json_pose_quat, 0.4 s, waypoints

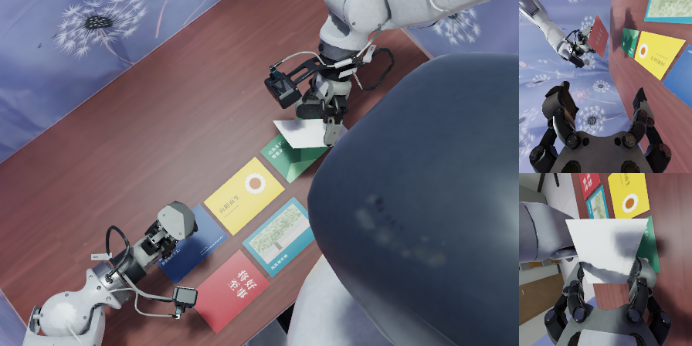R 287 -149 128, -39 60 -70, 77 -20 -60, 84. L 316 132 159, 0 -98 -20, 0 20 -98, 102. Camera 171 98 1064, 13 -12 -98, -67 -74 0
{"right": {"position": [0.287, -0.149, 0.128], "rotation": [0.389, -0.774, -0.499, 0.000], "gripper": 0.084}, "left": {"position": [0.316, 0.132, 0.159], "rotation": [0.001, 0.000, -0.774, 0.633], "gripper": 0.102}}

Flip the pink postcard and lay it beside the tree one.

{"right": {"position": [0.291, -0.058, 0.153], "rotation": [0.532, -0.782, -0.325, 0.003], "gripper": 0.078}, "left": {"position": [0.333, 0.095, 0.164], "rotation": [0.001, 0.002, -0.750, 0.661]}}
